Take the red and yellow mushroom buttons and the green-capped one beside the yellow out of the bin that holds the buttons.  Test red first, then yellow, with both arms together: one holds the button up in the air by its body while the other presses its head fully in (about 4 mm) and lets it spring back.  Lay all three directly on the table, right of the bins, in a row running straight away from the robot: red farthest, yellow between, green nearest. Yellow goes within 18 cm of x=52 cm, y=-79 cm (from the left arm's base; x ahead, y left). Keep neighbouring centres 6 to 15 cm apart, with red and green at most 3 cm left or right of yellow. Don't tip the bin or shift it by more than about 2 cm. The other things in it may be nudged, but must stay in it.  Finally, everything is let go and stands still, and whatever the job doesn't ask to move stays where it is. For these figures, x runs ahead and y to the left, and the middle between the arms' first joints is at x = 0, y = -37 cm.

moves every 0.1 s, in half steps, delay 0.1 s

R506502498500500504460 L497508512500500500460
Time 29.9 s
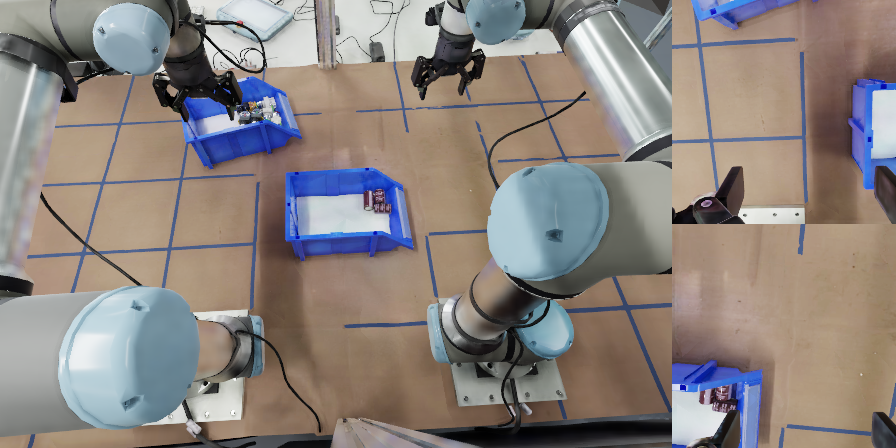C563 R558658411500600496599500514087 L433641380499600500600501503087

R512504497500500510460 L497516524500500500460
R522508495499502516460 L492536556500500500460
R528510493499502522490 L486556583
R542516490498504534460 L481578619500502500466
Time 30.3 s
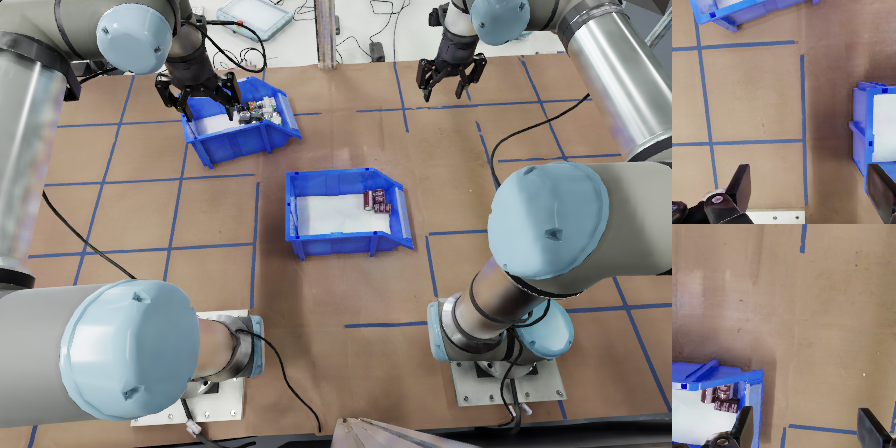C563 R559659410496600496599505514056 L433644384499600500600501503063

R555520486498504544460 L478594645500502498483
R571526483498506554460 L475606665
R581528480497506564460 L474614675
R589532478497508570466 L472618681
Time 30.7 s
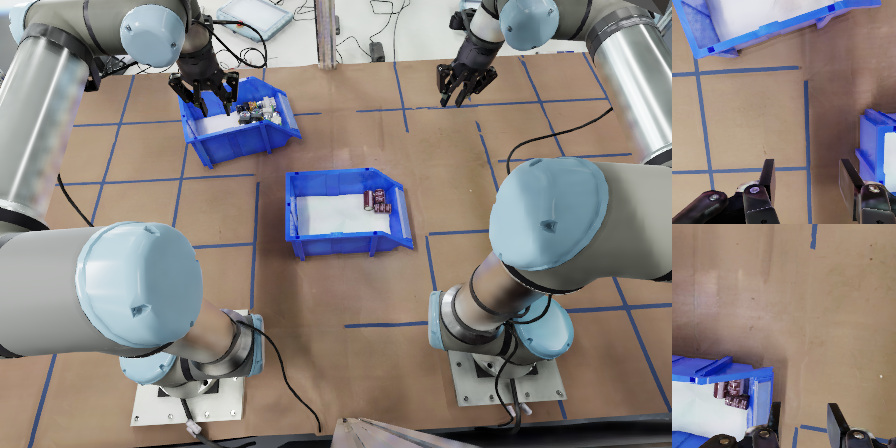C563 R565662409480598495597520512026 L431653399499600499600501502046

R595532478497508574481 L472622683500502500500
R597532476497508576492 L472624683
R599532478497508576493 L472624685500504500500
R597532478497508574500 L474634675
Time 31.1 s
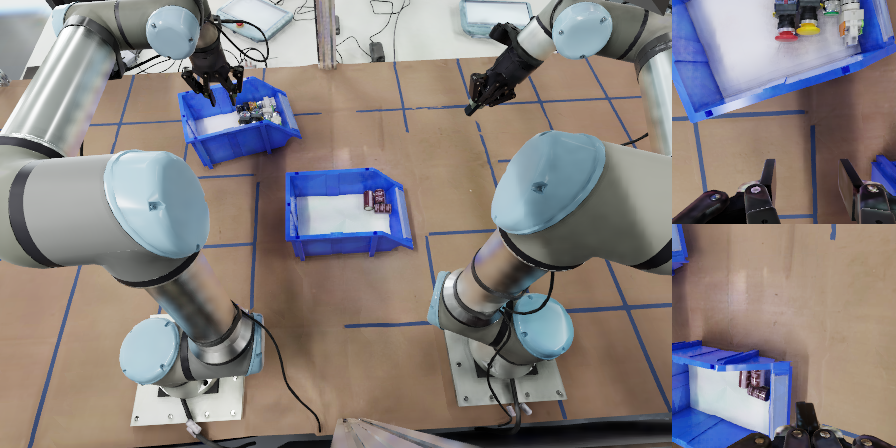C563 R576666406452587493587548508000 L427668421500600499600500501045

R595530480497508572500 L475644667
R587528482497508566500 L478662637
R579524483497508560500 L483678613
R565518487500508548500 L489672578
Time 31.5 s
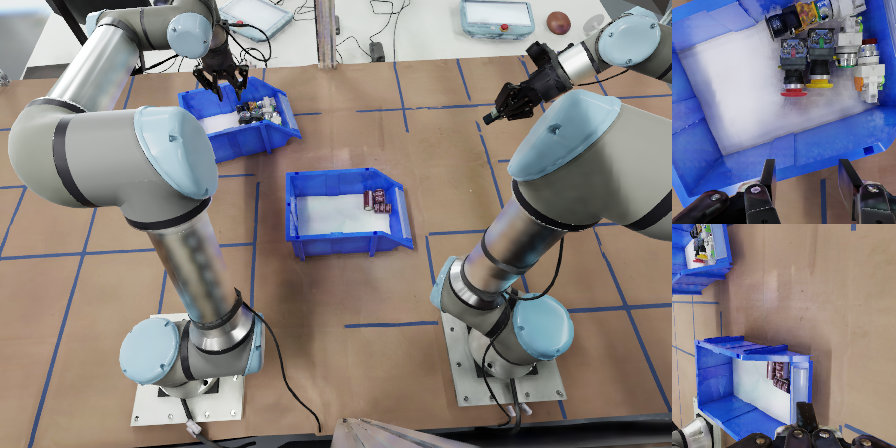C563 R588670403428569493569572505000 L425685441500600499600500500045

R552514490500506540500 L492662550
R540510492499504530500 L495630528
R534508494499504524500 L497602512
R524506497499502516500 L498566506
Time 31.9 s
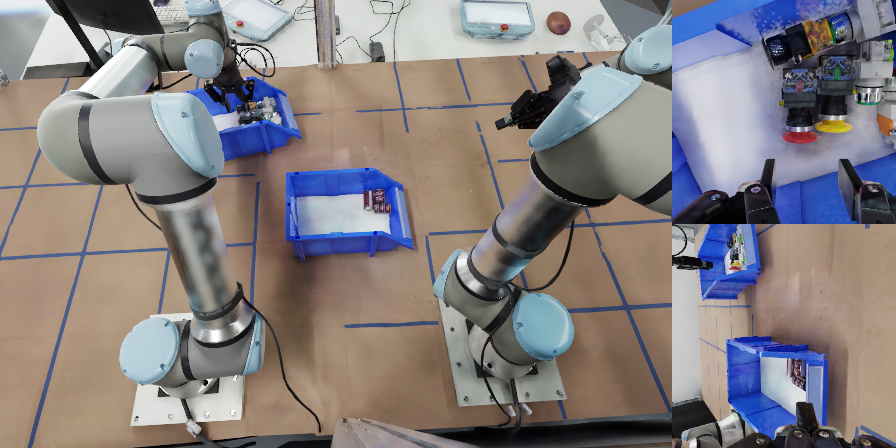C563 R595672402416554495554584503000 L423705448500600499600500500045

R516504499500502510500 L498540502
R508502500500500506500 L498522500
R504500500 L498512500
L500506500
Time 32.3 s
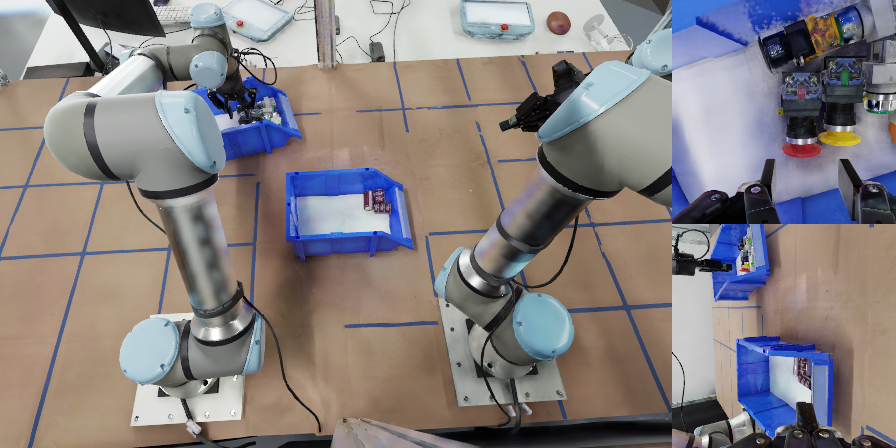C563 R597672401414550496550586502000 L423710449500600499600500500045

L500504500
hold
hold
hold
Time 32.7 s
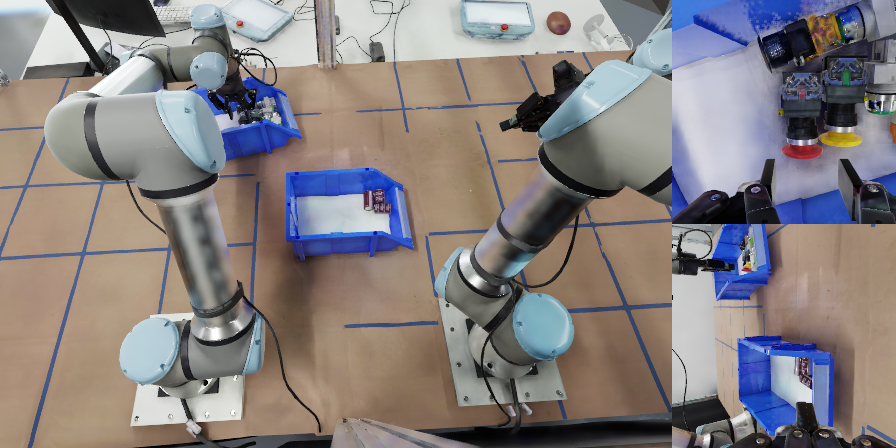C563 R597672401413550495550587502000 L423710449500600499600500500045

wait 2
L500506506
L500512510
L499518516
L499514518
L499516518502498498500
L499518520
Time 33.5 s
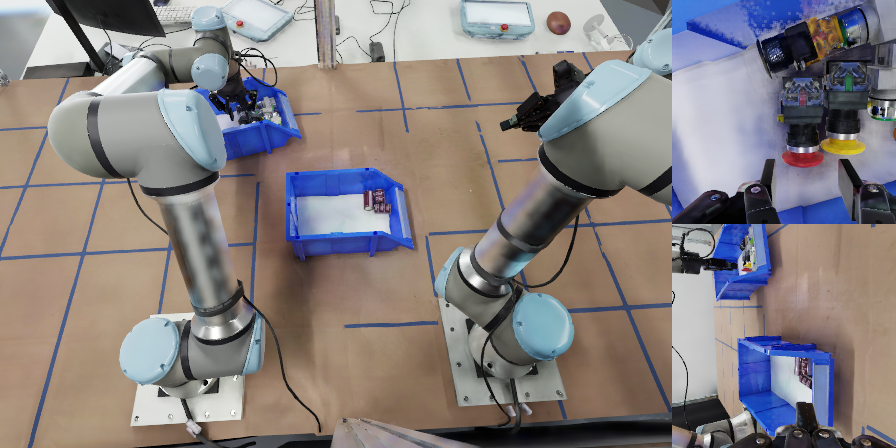C563 R597672402413550495550587502000 L423712450500600499600500500045

L499520522
L499516520
L499518520
L501518520
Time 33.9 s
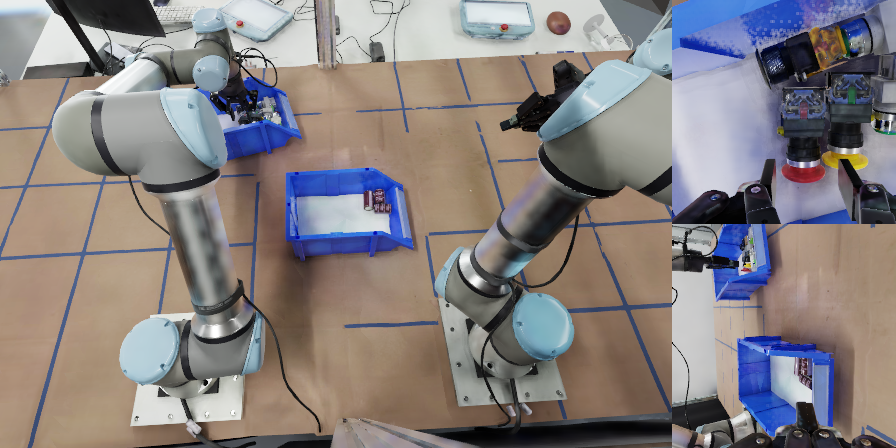C563 R597672402413550495550587502000 L423715452501600500600499500045

L501520522500498500500
L501516518
L501518514
L502520510
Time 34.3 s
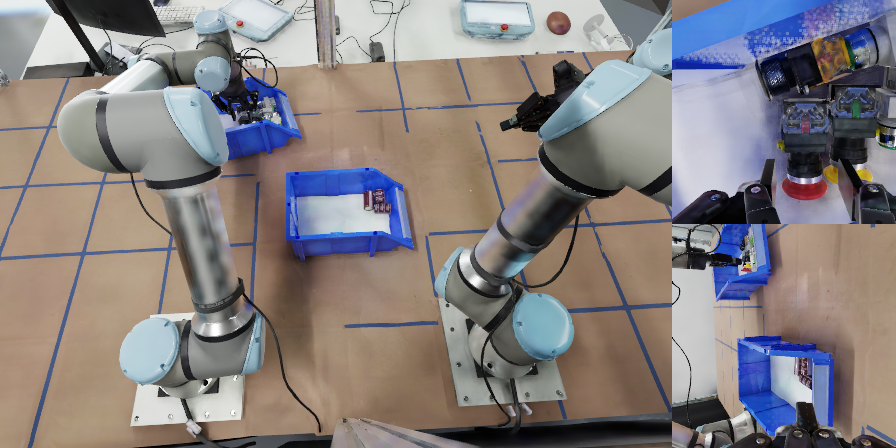C563 R597672402413550495550587502000 L423718454501600499600499501045

L502522506
L502524504
L500520502
L500518500
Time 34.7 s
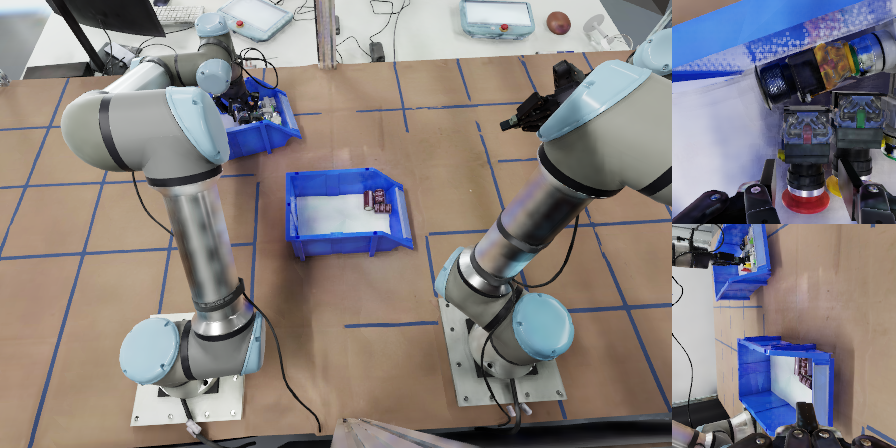C563 R597672401413550495550587502000 L423720455501600500600499501045

L494514500
L486512499
L480510499
L476510499
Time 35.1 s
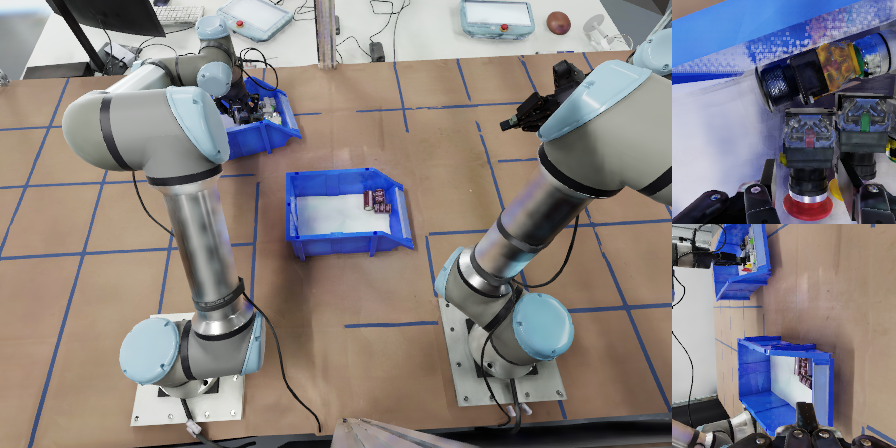C563 R597672401413550495550587502000 L422722455501600500600499501045

L482512499
L488516499
L494522500
L498524500
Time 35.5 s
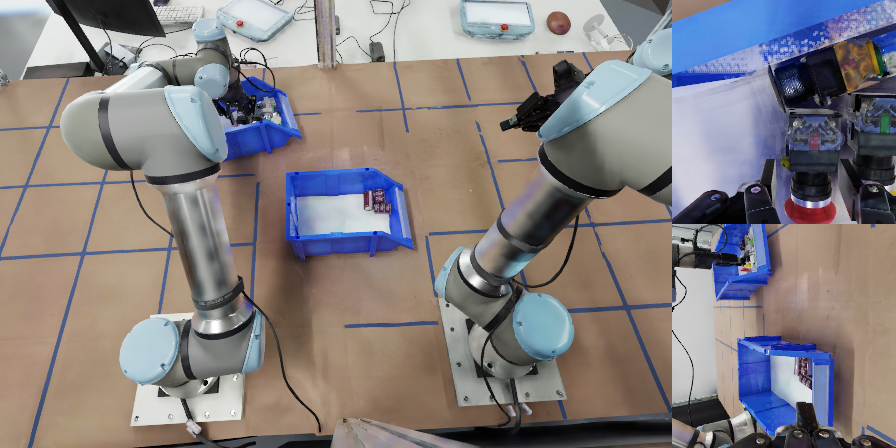C563 R597672401413550495550587502000 L420723455501600500600499501045

L498520500
L500516500
L500510500500500500460
L500506500500500500460
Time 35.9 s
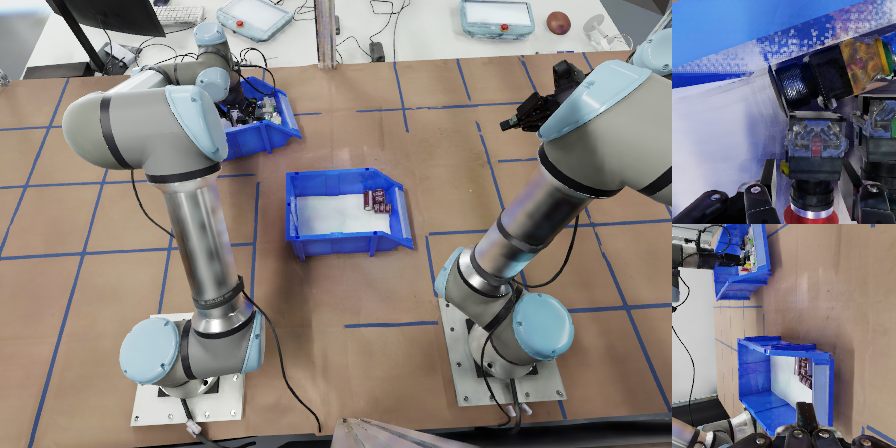C563 R597672401413550495550587502000 L420726455501600500600499501045

L500502500500500500460
hold
L500500500500500500462
L500500500500500500462
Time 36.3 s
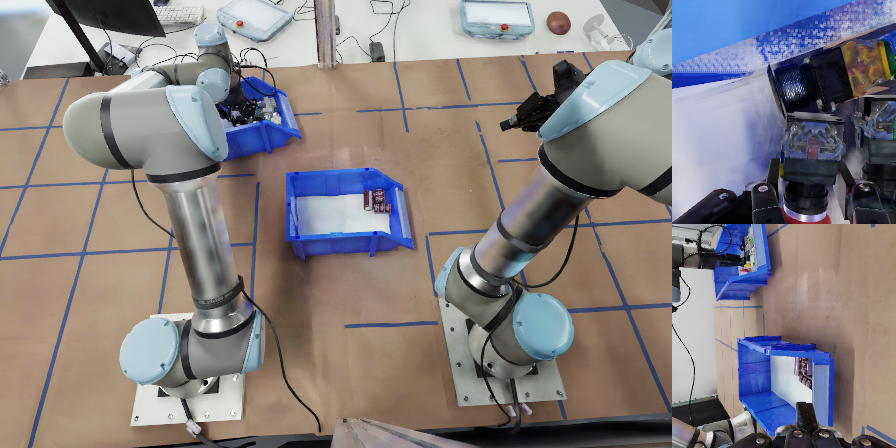C563 R597672401413550495550587502000 L420726455501600500600499501038

L500500500500500500462
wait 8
L500486500
L500470500
L500426500
L500382502
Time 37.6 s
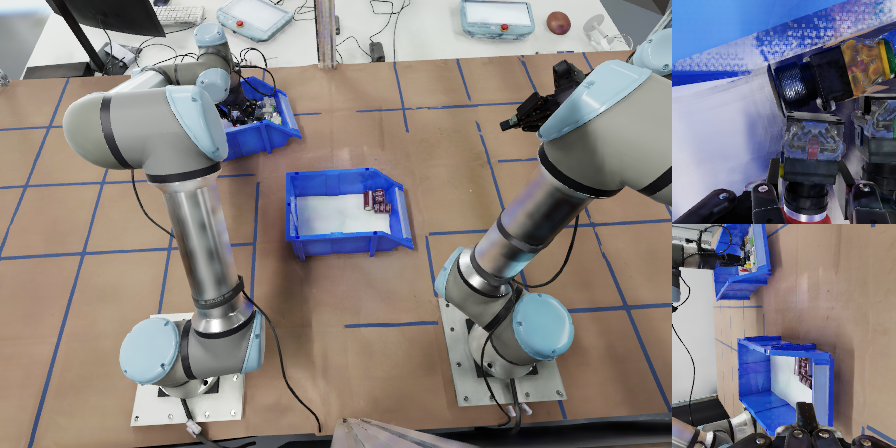C563 R597672401413550495550587502000 L420726455501600499600499501038

L506334500500498500490
L512302499500496500490
L551300484498486496490
L587308470496474494490
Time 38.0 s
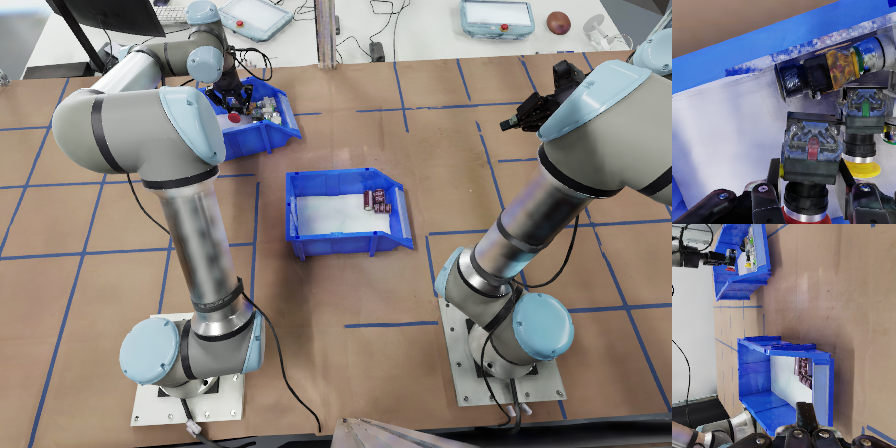C563 R597672401413550495550587502000 L421706455501600498600499503038

L636354452492462490490
L673396440489452487490
L697436429487444485490
L712464425485440485490
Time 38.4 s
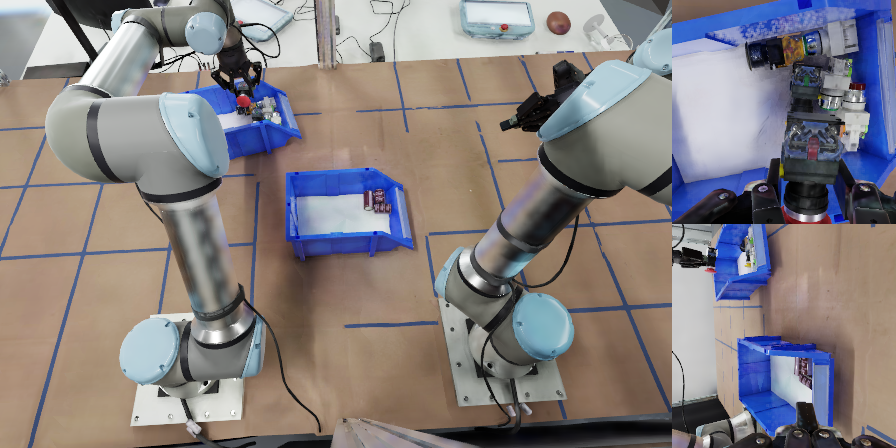C563 R597672401413550495550587502000 L434691450505600496599496516038

L720478422485438483490
L722488420485436483490
L724494418485436483490
L726494418485436483490
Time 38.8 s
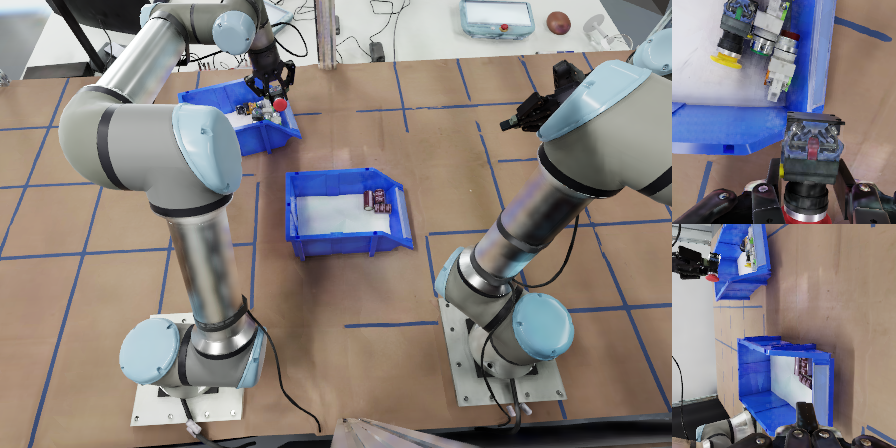C563 R597672401413550495550587502000 L460688441513599492591491541038

L726496418485436483490
L726496420485436483490
L726496420483436481490
L726496420483436481490
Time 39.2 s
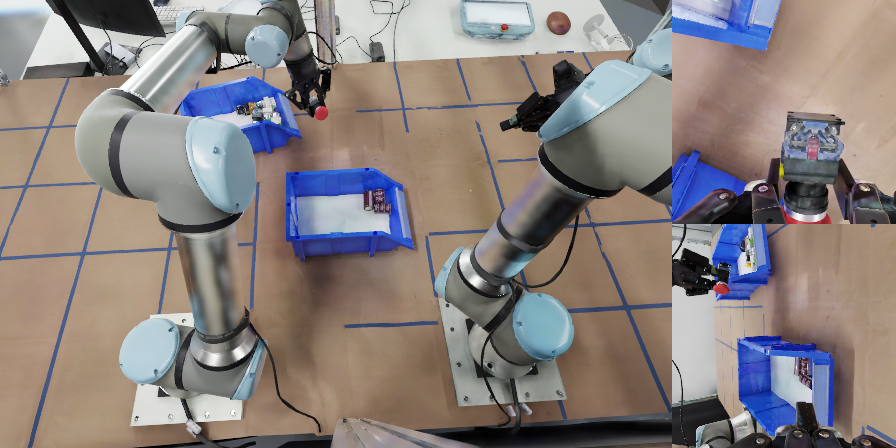C563 R597672401413550495550587502000 L487689432522597490575489565038

L726496418483438481490
L726496418483438481490
L726498418483438483490
L724502418483436483490
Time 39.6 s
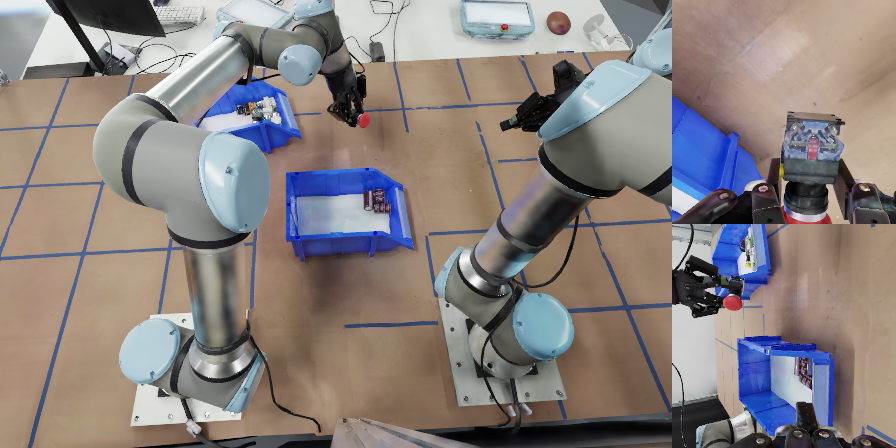C563 R597672401413550495550587502000 L518688421534594491552489585038

R492506500 L724502418483436483490
R484512499 L724502418483436483490
R466524498 L722502420485438483490
R452532498 L718502422485438483490
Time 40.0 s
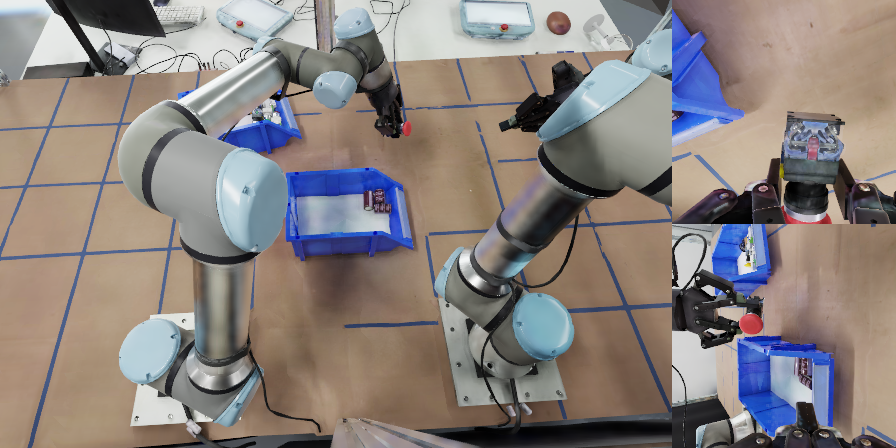C563 R596673401413550495550587502000 L541689413541591495530492595038

R442538497 L691500430487446483490
R436542497 L667498441489454485490
R444536498 L636498452491462488490
R452532498 L614498459492468490490
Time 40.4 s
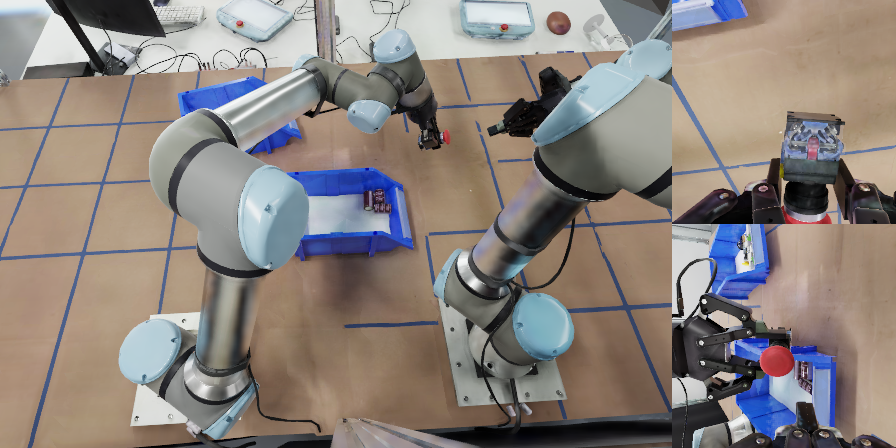C563 R590677401413550495550587502000 L564689405547588500506497600038

R466522498 L579498471494478494490
R478514497 L551498482496486496490
R488506497 L531498489498492498490
R494502498 L516496495
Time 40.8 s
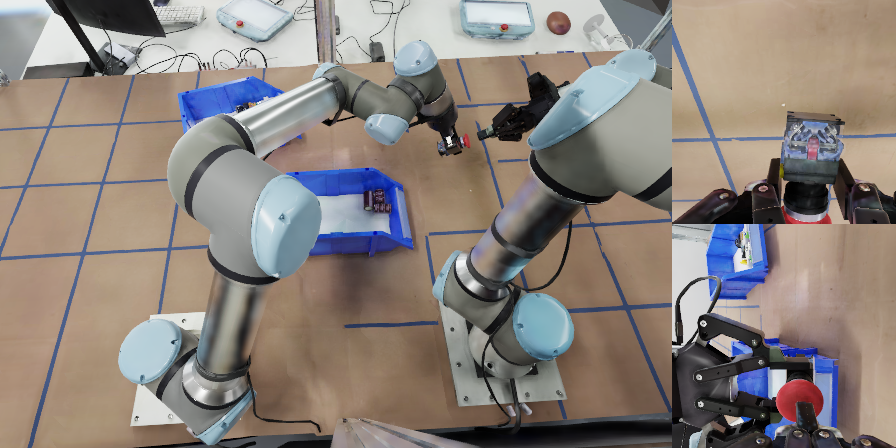C563 R585680401413550495550587502000 L575689401550587503496499600038

R496500500 L508496496
L506496498
L504498498
hold
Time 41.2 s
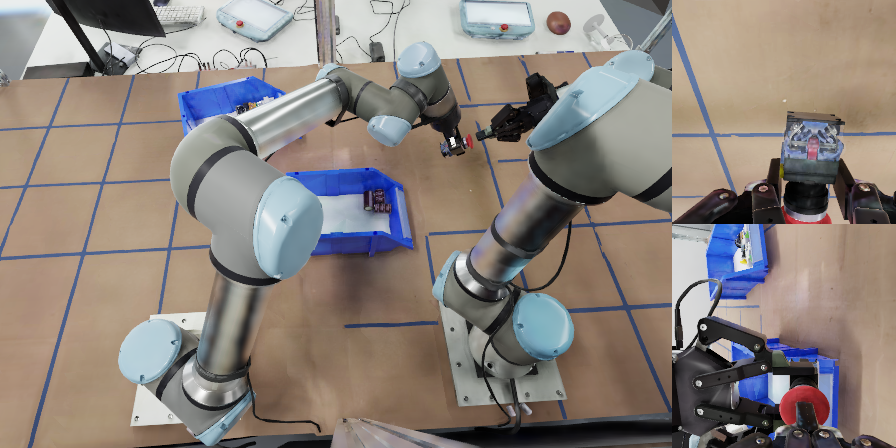C563 R585680401413550495550587502000 L576689401550587503494500600038

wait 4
R500504498
R496506496
R494508496
R492508494
R492508494
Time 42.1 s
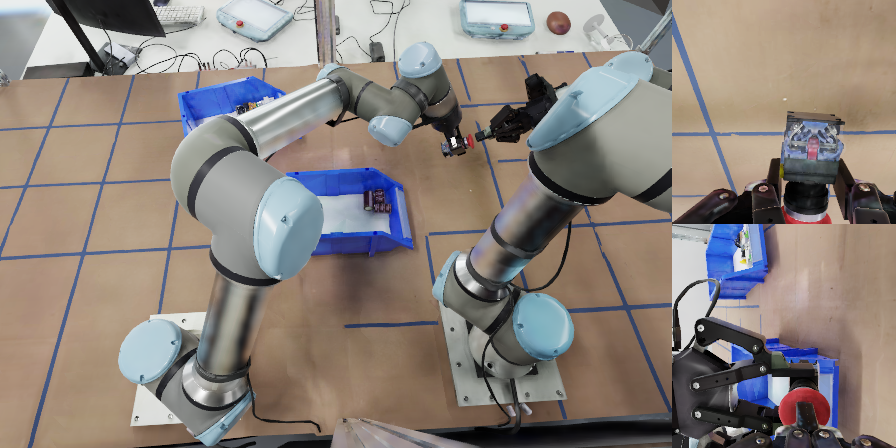C563 R584681401413550495550587502000 L577689401550587503495500600038

R492508494
R490508496
R490508498
R490506498
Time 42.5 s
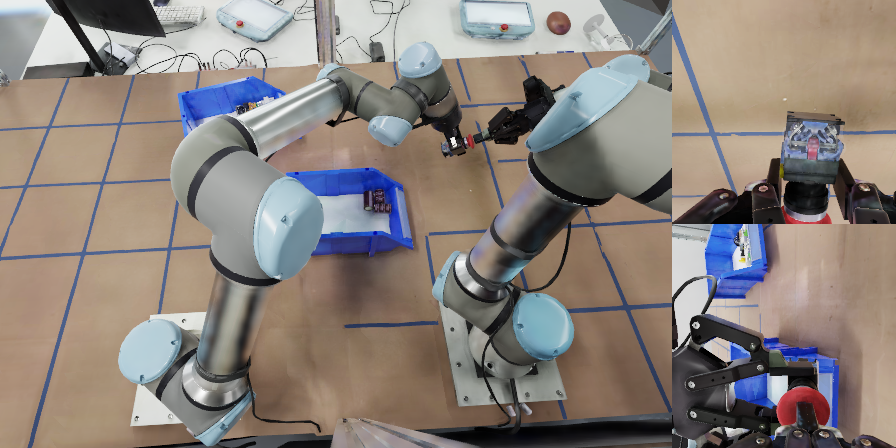C563 R583682400413550495550587502000 L577689401550587503495500600038

R490506500
R488506497
R488506497
R488506497
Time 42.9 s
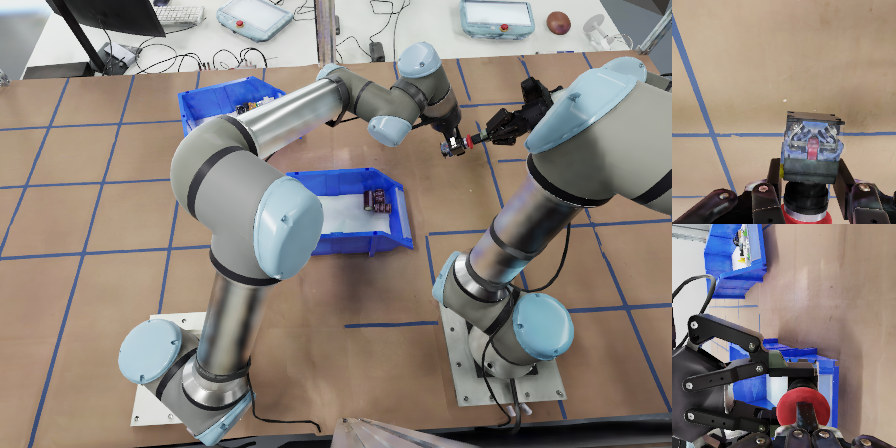C563 R582682400414550496550587502000 L576689401550587503494500600038

R488508497
R488508497
R486508497
R500500500 L504496500
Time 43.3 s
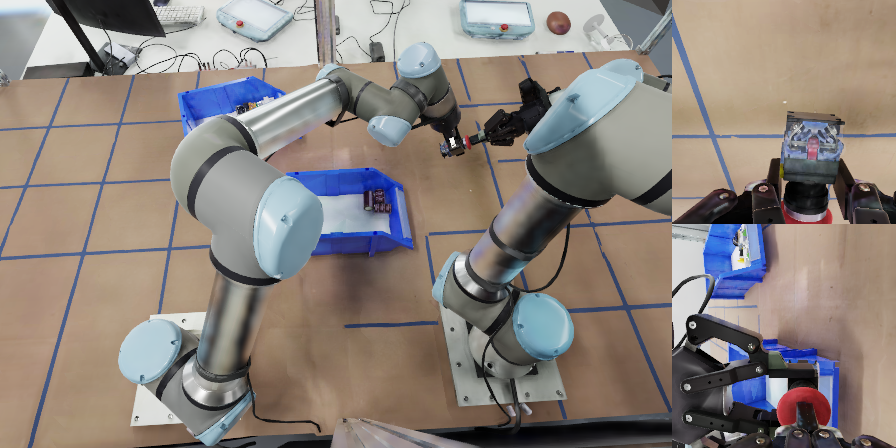C563 R581683400414550496550586502000 L576690401549587503494500600038

R500500500 L504494500
R502498500 L506492500
L506492500
L504494500
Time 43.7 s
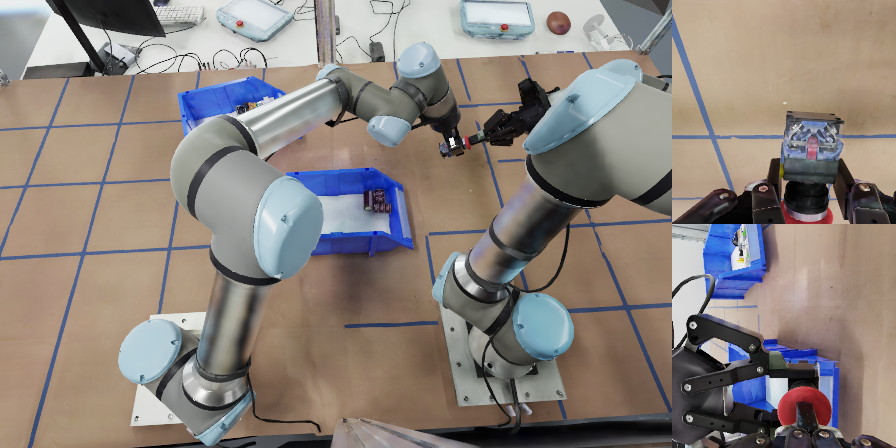C563 R581683400414550496550587502000 L576690401549587503494500600038

L504494500
L504494500
R512496501 L504494500
R520490501 L504494500
R546474504 L504494500
R568460505 L504494500
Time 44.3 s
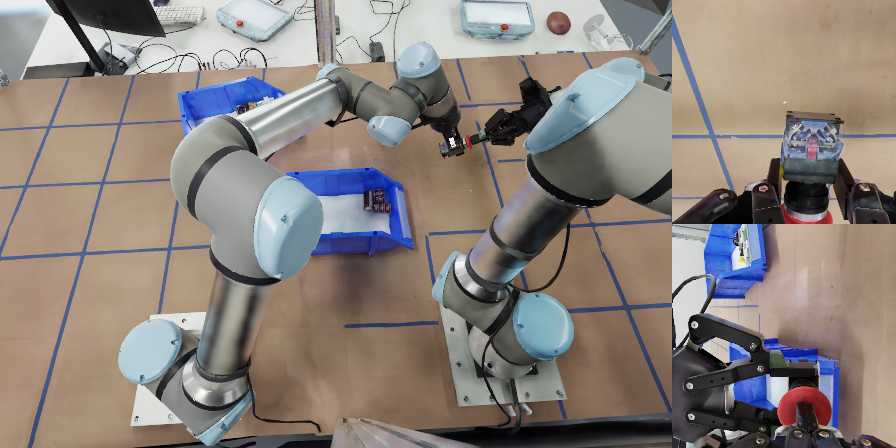C563 R582682400414550495550587502000 L576690401550587503494500600038

R582450508 L502510504500502506490
R588442510 L500524508499502512490
R576450509 L497566522499502530490
R562460507 L493604532498500546490
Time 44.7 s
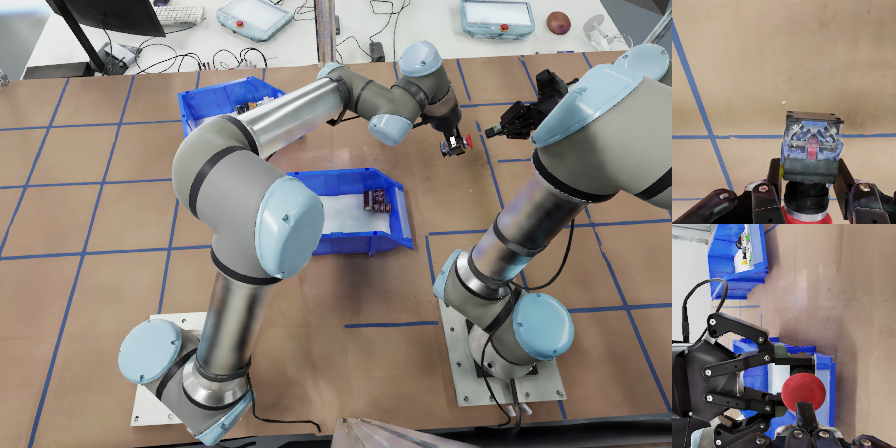C563 R591677401414550495550587502000 L576690401548588503495500600038

R540474504 L490646546497500566490
R526484503 L488678556496500580490
R514492503 L488688554497500576490
R508496500 L486688547497500568490
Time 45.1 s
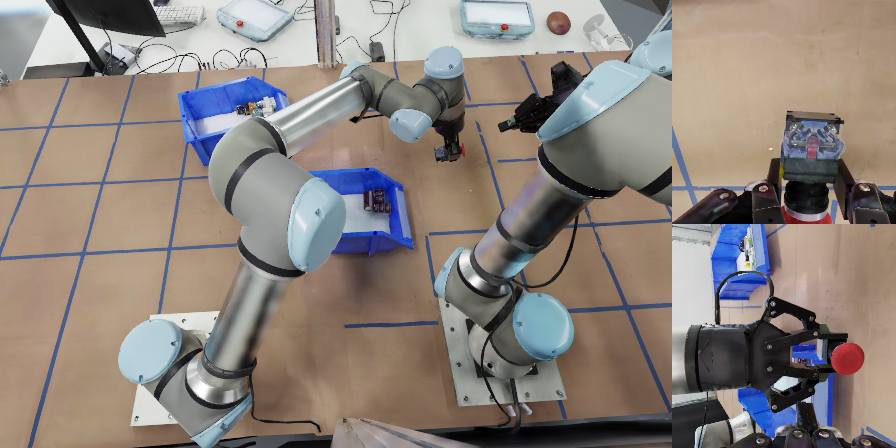C563 R596673402414550495550587502000 L576706407526597502495500600038

R504500500 L489662532498500548490
L491636518499500532490
L496602508499500518490
L498574504500500510490
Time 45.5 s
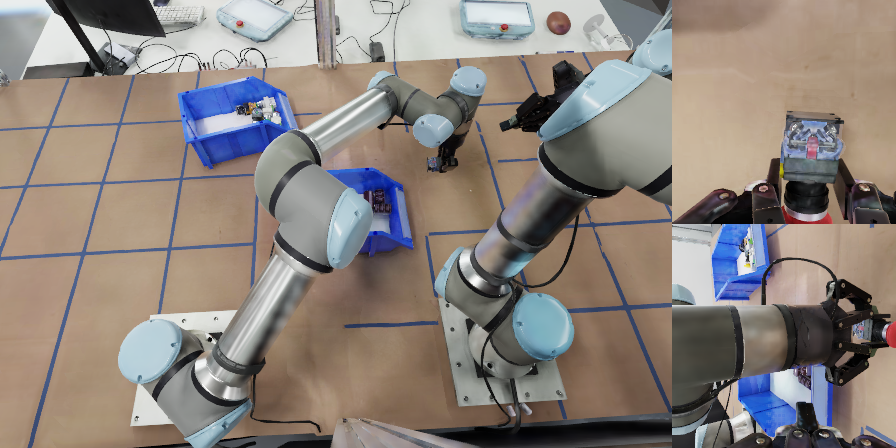C563 R597673402413550495550587502000 L574727412502600501495499600038

L498548500
L500528500
L500516500500500502514
L500510500500500500508
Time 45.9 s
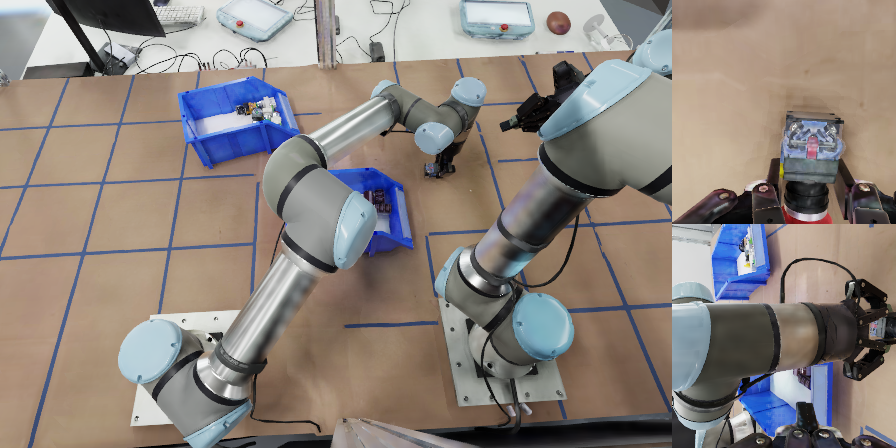C563 R597673402413550495550587502000 L574732412500600501495499600038

L500506500500500500508
L500504500500500500508
L500504498498500500508
L498504498
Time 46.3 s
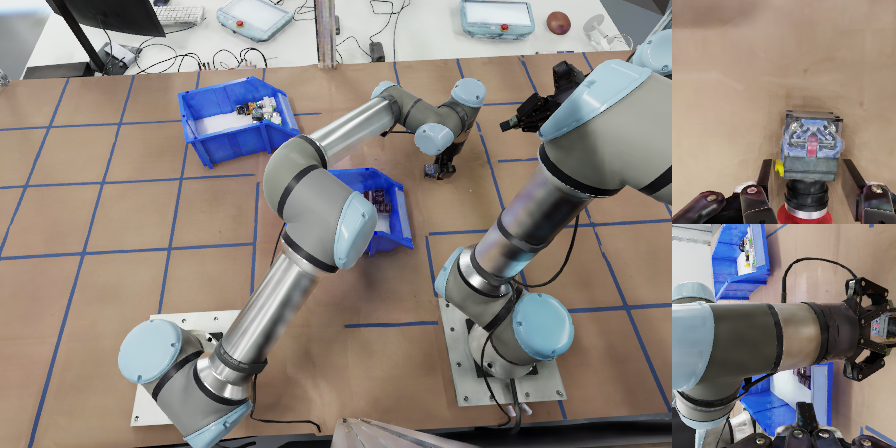C563 R597673402413550495550587502000 L574733412500600501495499600047

hold
hold
hold
hold
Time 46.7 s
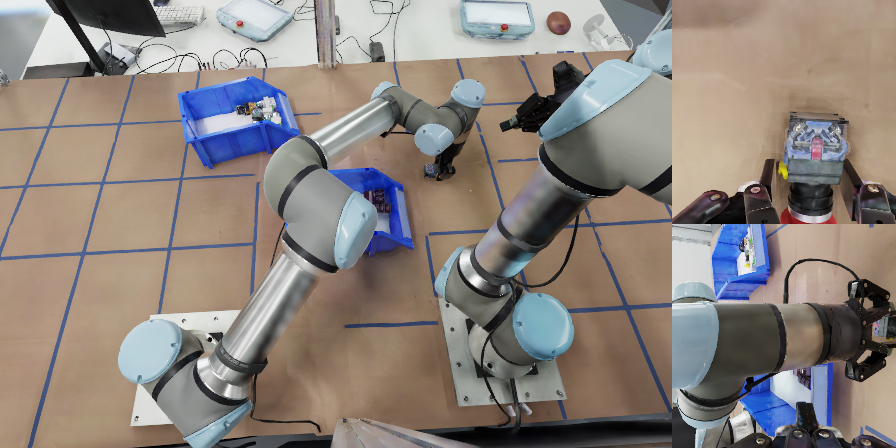C563 R597673402413550495550587502000 L574734411500600500495500600045

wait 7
L502484500
L502470500
L502426500
L500386500
L492338504502504500500
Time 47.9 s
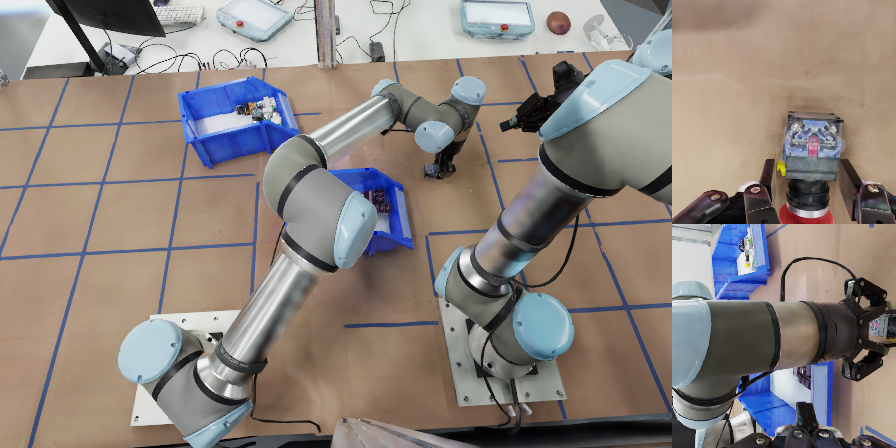C563 R597673402413550495550587502000 L574731412500600499495501600045

L482306505502508500500
L445302516502520500500
L411304526500530500500
L366342538500544500500
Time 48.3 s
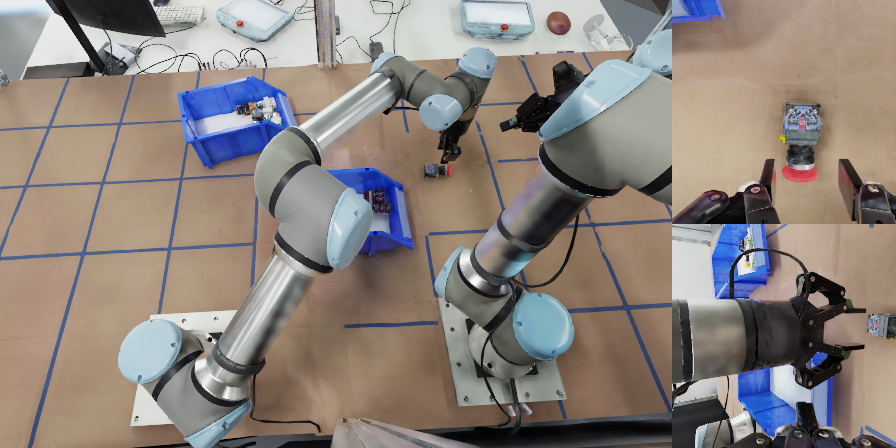C563 R597673402413550495550587502000 L570708413500600500500500600045

L332376549500554500500
L307420556500562500500
L291452559500568500500
L283472560500570498500
